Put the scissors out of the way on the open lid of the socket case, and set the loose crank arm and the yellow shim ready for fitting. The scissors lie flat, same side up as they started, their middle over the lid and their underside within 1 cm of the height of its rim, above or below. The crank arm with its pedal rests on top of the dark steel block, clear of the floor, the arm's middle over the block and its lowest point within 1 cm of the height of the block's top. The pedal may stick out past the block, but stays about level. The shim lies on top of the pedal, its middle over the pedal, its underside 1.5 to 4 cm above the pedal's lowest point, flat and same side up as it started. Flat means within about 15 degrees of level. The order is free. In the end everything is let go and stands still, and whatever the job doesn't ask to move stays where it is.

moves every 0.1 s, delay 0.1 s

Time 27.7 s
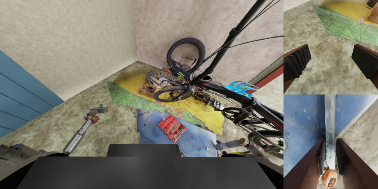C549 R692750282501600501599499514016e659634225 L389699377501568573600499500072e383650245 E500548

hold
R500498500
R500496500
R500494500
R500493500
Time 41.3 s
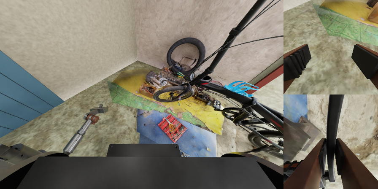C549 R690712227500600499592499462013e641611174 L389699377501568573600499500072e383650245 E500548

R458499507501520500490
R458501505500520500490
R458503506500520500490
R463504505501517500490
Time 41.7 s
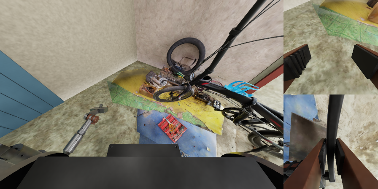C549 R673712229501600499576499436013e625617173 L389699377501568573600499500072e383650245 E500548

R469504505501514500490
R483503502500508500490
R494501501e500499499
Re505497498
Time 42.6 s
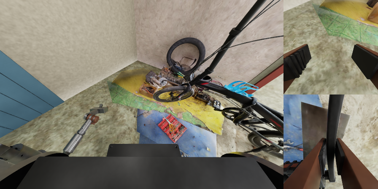C549 R663714230501600500565499424013e614620173 L389699377501568573600499500072e383650245 E500548

R503518501
R500516501
R499511501
R500506501e505500500
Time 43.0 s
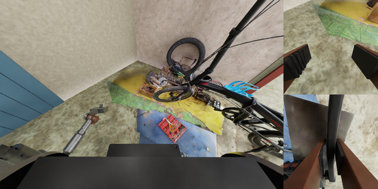C549 R664720230501600499565499424013e615622175 L389699377501568573600499500072e383650245 E500548

R500503500e506498499
hold
hold
hold
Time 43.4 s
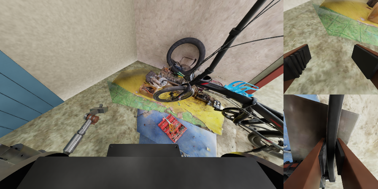C549 R663721231501600500565499424013e615622175 L389699377501568573600499500072e383650245 E500548

R500500500500500500524
R500500500500500500524
R500500500500500500512
hold
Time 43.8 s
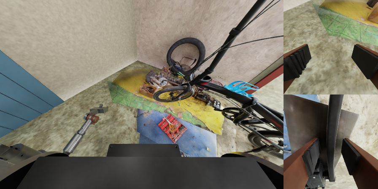C549 R663721231501600500565499424036e616621175 L389699377501568573600499500072e383650245 E500548

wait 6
R500483502
R500466504
R503468526500496500508
R504476548500493500508
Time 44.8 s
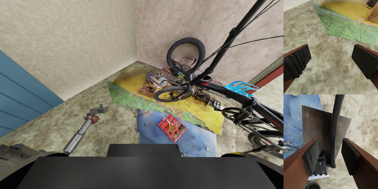C549 R663713233500600499566499425038e618621175 L389699377501568573600499500072e383650245 E500548

R505496562501491499511
R505513564501491499508
R504528560501491500510e532526545
R506537555501491500508e527524546
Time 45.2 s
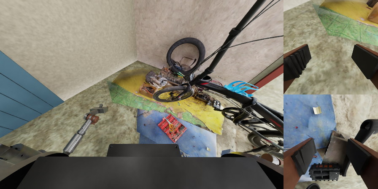C549 R665713257501600500574499433054e631629188 L389699377501568573600499500072e383650245 E500548

R507541546500492501510
R507542542500493501508
R505536532500494500507
R504529525500495500505
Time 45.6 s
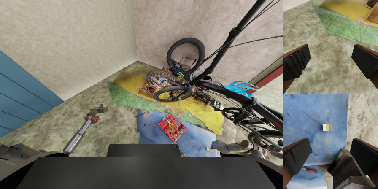C549 R669730275500600500581500442068e639638205 L389699377501568573600499500072e383650245 E500548

R502515514
R500504505
hold
hold
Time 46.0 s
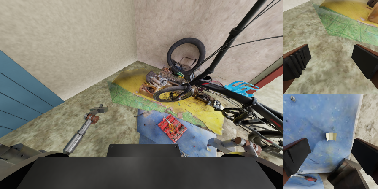C549 R670735280500600500583500444071e640640212 L389699377501568573600499500072e383650245 E500548

hold
R500511498500499500481
R500521496500498500481
R499525496500498500487
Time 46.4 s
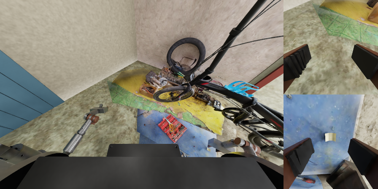C549 R670738279501600500584499445056e639640212 L389699377501568573600499500072e383650245 E500548

R498526498500499500492
R498521499
R499515500
R500510501
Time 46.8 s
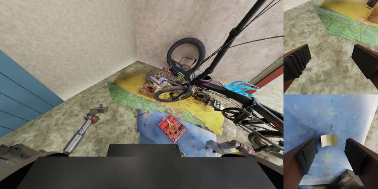C549 R670748278501600500584499447047e638642215 L389699377501568573600499500072e383650245 E500548

R500507500
R500503500
hold
hold
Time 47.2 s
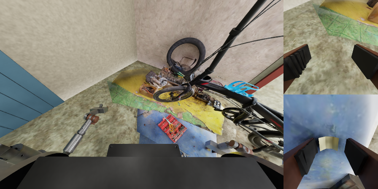C549 R670750278501600500585499447047e638642216 L389699377501568573600499500072e383650245 E500548

hold
R499501501
R497501502
R497500501500500500495
R499500500500500500495
R500500500500500500490
R500501500500500500490
